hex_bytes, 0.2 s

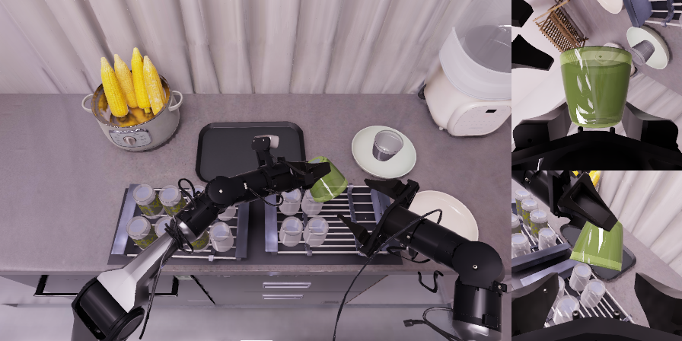R 197 578 273, -58 45 68, 63 -28 72, 85. L 121 581 355, 89 21 40, -41 75 52, 59. Camera 859, -1 86 51, 100 1 0

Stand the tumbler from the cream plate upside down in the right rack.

7458BC82D7F46FA6740007E47F787D7FA8058E7788
